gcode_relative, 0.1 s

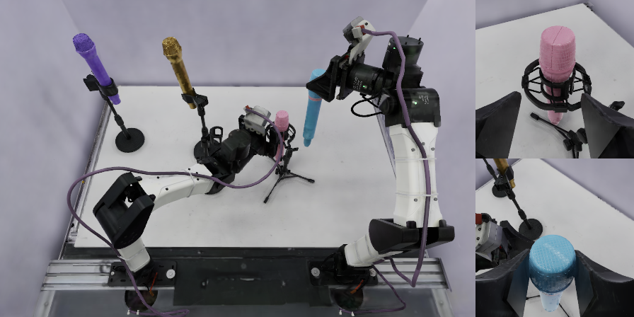R 364 -177 448, 65 71 -26, 71 -69 -12, 45. L 367 -82 229, 81 -58 -13, -56 -81 17, 66. Camera -162 14 960, 51 0 -86, 0 -100 0

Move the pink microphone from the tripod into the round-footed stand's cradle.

T1 G91 G1 X0.0 Y0.0 Z0.0 A0.0 B0.0 C0.0 S0.0
T2 G91 G1 X-0.5 Y0.1 Z0.2 A0.0 B0.0 C0.0 S65.8
